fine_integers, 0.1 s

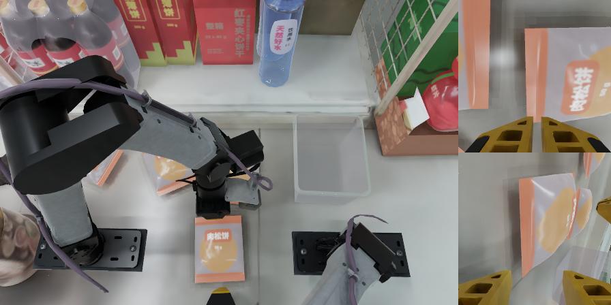R -83 -8 58, 86 3 -51, 51 6 86, 37. L 97 15 79, -20 1 -98, -98 -8 20, 4. Camera -93 -45 783, 43 4 -90, 2 -100 -3
-8291,-843,5807,15251,16578,8999,3699,9731,1456,7949,22045,-20385,-2259,430

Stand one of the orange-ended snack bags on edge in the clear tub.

-8156,-465,5622,15349,16416,9379,3798,9738,1445,7966,22044,-20385,-2248,364
